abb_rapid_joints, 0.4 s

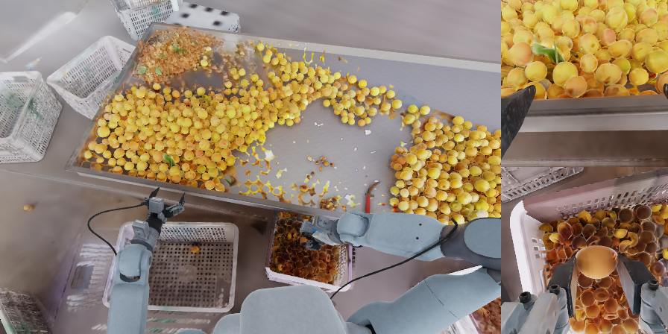R joints -95 -47 38 131 92 -17 -10, 334 -160 403, 16 34 -93, 91 -42 0, 34. L joints 77 -46 -51 -121 -45 37 11, 539 323 522, 92 -27 -29, -29 -96 -2, 101. Camera 54 55 1492, 50 -3 -87, -9 -100 -1
T_ROB_R: MoveAbsJ [-94.6,-47.4,37.7,130.6,91.8,-17.3,-10.0], vmax, fine, tool0;
T_ROB_R: g_MoveTo 33.8;
T_ROB_L: MoveAbsJ [77.0,-45.8,-51.2,-120.6,-45.0,37.3,11.3], vmax, fine, tool0;
T_ROB_L: g_MoveTo 101.4;

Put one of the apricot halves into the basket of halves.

T_ROB_R: MoveAbsJ [-100.2,-47.5,38.4,129.6,90.4,-15.2,-6.6], vmax, fine, tool0;
T_ROB_R: g_MoveTo 27.3;
